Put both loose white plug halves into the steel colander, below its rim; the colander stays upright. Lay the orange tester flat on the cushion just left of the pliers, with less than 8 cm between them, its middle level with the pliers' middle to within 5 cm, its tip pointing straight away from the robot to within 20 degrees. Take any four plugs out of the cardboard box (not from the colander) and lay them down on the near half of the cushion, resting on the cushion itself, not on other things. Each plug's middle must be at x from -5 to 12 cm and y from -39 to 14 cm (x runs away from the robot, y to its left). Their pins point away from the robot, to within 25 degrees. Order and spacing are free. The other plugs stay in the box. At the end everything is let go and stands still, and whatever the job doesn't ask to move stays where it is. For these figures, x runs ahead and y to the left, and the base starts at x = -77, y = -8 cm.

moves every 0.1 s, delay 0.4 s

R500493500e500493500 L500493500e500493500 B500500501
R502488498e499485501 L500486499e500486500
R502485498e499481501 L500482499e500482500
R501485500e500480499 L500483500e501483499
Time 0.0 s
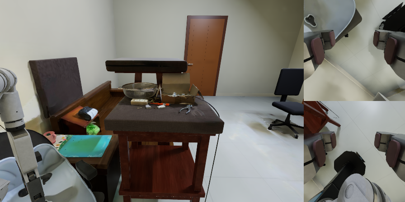C519 R628554284501595531572521434101e642496187 L390628349501600494576496435102e363585321 E500519

R501483499e500478499 L501482500e501482499
R501484498e500480500 L501482500e501482500
R501484499e500482500 L500482500e500482500
R501484499e499482501 L500483499e500483500
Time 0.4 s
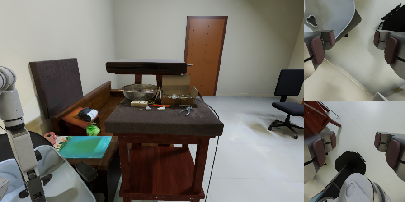C520 R628556284500595531572521434101e642499187 L391629350501600494576496435102e364588322 E500519

R501485499e500480499 L500483500e501483499
R501483499e500478499 L501482499e501481499
R501483499e500480500 L501482499e500482500
R501484499e500482501 L500482500e500482500
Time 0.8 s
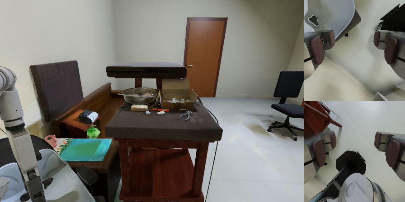C520 R629554284500595531572521434101e644497187 L392628349501600494576495435102e365586321 E500519

R501485499e501480499 L500483500e501483499
R501483498e500479499 L500482499e501482499
R501483499e500480500 L500482499e500482500
R501485500e501479499 L500483500e501482499
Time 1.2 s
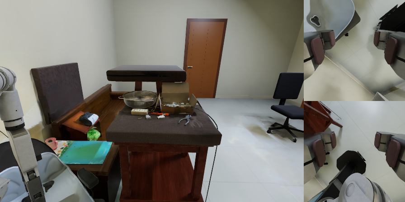C519 R627554282500595531571521433101e640497185 L390628349501600494575495434102e363586322 E500519

R501484499e501478498 L501482500e501481499
R501484498e500480499 L501482500e501482500
R501483498e499481500 L500482499e500482500
R501485499e500480499 L500483500e500483499
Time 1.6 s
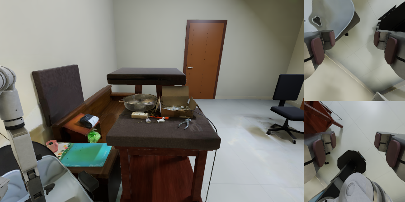C519 R625553285500595531572521434101e639496188 L388626350501600494576495435102e360585323 E500519

R501483499e501478499 L500482500e501482499
R501483499e500480500 L501482499e501482500
R501484499e499482501 L501482499e500482500
R501485499e500480499 L500483500e500483499
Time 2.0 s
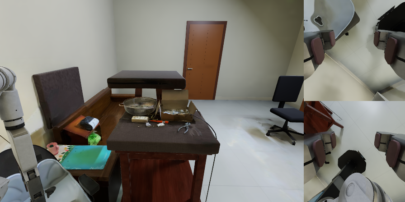C519 R627557281501595531571521433101e640500184 L390630349501600494575496434102e363589321 E500519

R501485499e500481499 L500484500e501484499
R501492499e500490500 L500491500e500491500
Re501495499 L500498500e500498499
R502501499e501496498 Le501499499
